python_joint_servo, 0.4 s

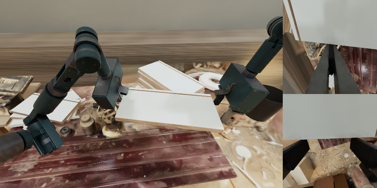R joints -15 50 44 -103 90 118 -23, 452 -291 320, 2 16 -99, 99 -14 -1, 80. L joints -145 -102 145 -107 -33 128 21, 503 93 324, 34 -9 -94, -93 12 -35, 0. Torso joints 56. Base. Camera 105 -1 684, 77 0 -64, 1 -100 0
right.servo_j([-0.254, 0.871, 0.770, -1.798, 1.577, 2.054, -0.393])
right.gripper.move(0.080)
left.servo_j([-2.538, -1.779, 2.525, -1.862, -0.573, 2.230, 0.365])
left.gripper.move(0.000)
torso.move(0.056)
base.move(0.000, 0.000, 0.000)

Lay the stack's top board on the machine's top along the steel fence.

right.servo_j([-0.349, 0.822, 0.747, -1.860, 1.538, 1.981, -0.508])
left.servo_j([-2.452, -1.776, 2.609, -1.922, -0.621, 2.272, 0.162])
base.move(0.000, 0.000, -0.001)
